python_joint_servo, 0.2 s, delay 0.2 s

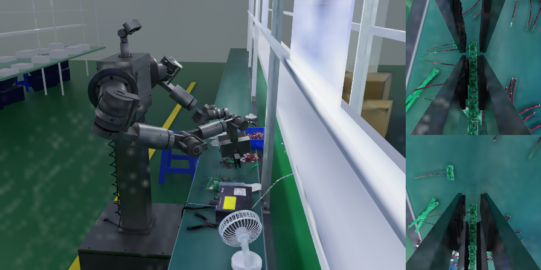R joints 154 -107 -101 -27 1 84 116, 519 54 45, 14 19 -97, -97 -17 -17, 16. L joints 41 70 -22 -87 -43 66 7, 512 86 50, 24 -51 -83, -97 -17 -18, 8. Camera 513 -1777 891, -10 93 -34, 99 10 0
right.servo_j([2.689, -1.864, -1.771, -0.471, 0.022, 1.458, 2.023])
right.gripper.move(0.016)
left.servo_j([0.714, 1.222, -0.390, -1.517, -0.759, 1.153, 0.123])
left.gripper.move(0.008)

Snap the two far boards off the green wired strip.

right.servo_j([2.688, -1.864, -1.771, -0.474, 0.022, 1.460, 2.023])
right.gripper.move(0.000)
left.gripper.move(0.002)
